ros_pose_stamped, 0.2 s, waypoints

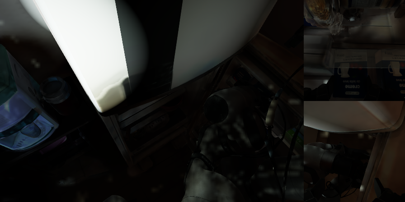R 276 -456 499, -14 64 -75, 42 -65 -63, 89. L 239 -447 302, 21 -82 -53, 97 25 0, 60. Camera 16 62 906, 46 -16 -87, -33 -95 0
right_pose: {position: {x: 0.2763, y: -0.4561, z: 0.4986}, orientation: {x: -0.908, y: -0.227, z: -0.012, w: 0.351}}
right_gripper: {position: 0.0892}
left_pose: {position: {x: 0.2391, y: -0.4465, z: 0.3015}, orientation: {x: 0.536, y: 0.690, z: -0.297, w: 0.385}}
left_gripper: {position: 0.0599}

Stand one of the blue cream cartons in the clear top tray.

right_pose: {position: {x: 0.2769, y: -0.4566, z: 0.4984}, orientation: {x: -0.909, y: -0.227, z: -0.011, w: 0.350}}
left_pose: {position: {x: 0.2421, y: -0.4457, z: 0.3013}, orientation: {x: 0.532, y: 0.694, z: -0.294, w: 0.385}}
left_gripper: {position: 0.0201}
